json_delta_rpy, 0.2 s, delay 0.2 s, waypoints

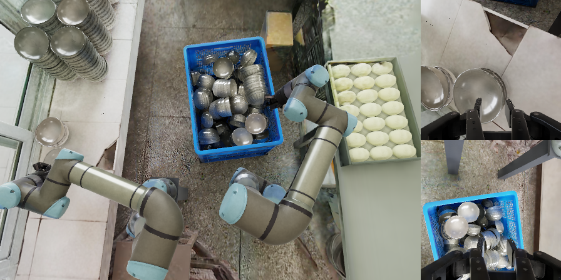R 400 -230 317, 0 34 -94, 0 94 34, 36. L 53 679 327, 30 20 -93, -82 -45 -35, 37. Camera -6 -14 1343, 23 3 -97, 5 -100 -2

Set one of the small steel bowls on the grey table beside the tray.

{"right": {"position": {"x": 0.2, "y": 0.4, "z": -0.9}, "rotation": {"roll": 0.1, "pitch": 0.1, "yaw": 0.0}}, "left": {"position": {"x": -11.4, "y": 20.9, "z": -38.6}, "rotation": {"roll": -2.1, "pitch": -0.1, "yaw": 6.0}}}
